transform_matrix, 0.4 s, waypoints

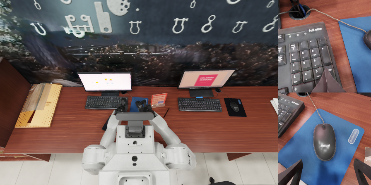R 547 -64 89, 70 31 -65, 40 -92 0, 80. L 594 121 45, 71 -19 -67, -27 -96 0, 0. Camera -151 -18 1436, 54 -1 -84, -1 -100 0
right matrix: 0.594 0.399 0.698 0.547 0.256 -0.917 0.306 -0.064 0.762 -0.003 -0.647 0.089; gripper: 0.080
left matrix: 0.649 -0.265 0.714 0.594 -0.180 -0.964 -0.194 0.121 0.740 -0.002 -0.673 0.045; gripper: 0.000

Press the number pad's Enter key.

right gripper: 0.081
left matrix: 0.643 -0.256 0.721 0.593 -0.176 -0.967 -0.186 0.115 0.745 -0.007 -0.667 0.046
